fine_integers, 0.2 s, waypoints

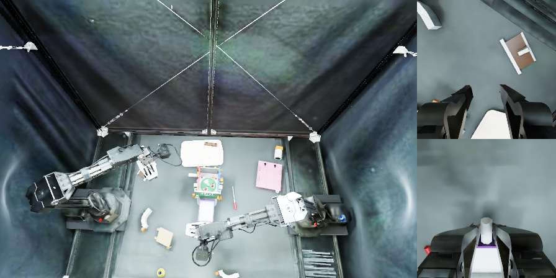R -79 8 76, 15 -2 -99, 7 100 -1, 15. L 147 266 180, 1 -3 -100, 86 51 -1, 33. Camera -212 12 1254, 44 -1 -90, 2 -100 2
-7853,787,7585,970,29933,-184,1466,14702,26577,18011,15474,27023,-361,3348

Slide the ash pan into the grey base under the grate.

-7303,395,6515,825,29776,-326,0,14689,26834,17012,15695,27192,35,3430
